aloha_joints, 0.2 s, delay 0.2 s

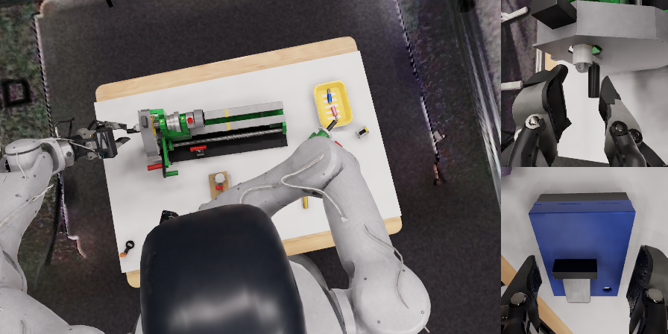R joints -14 -90 -38 -90 -3 34 41, 210 64 21, 6 14 -99, 92 -39 0, 79. L joints 30 -45 -6 -54 91 -26 46, 486 217 140, 26 -81 -53, -88 3 -48, 25. Camera 155 -49 1361, 14 -3 -99, -20 -98 0
[0.525, -0.780, -0.106, -0.949, 1.597, -0.460, 0.811, 0.20, -0.251, -1.575, -0.658, -1.569, -0.055, 0.589, 0.722, 0.66]

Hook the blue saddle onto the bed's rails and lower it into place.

[0.525, -0.780, -0.106, -0.949, 1.597, -0.460, 0.811, 0.20, -0.251, -1.580, -0.660, -1.566, -0.057, 0.583, 0.722, 0.31]
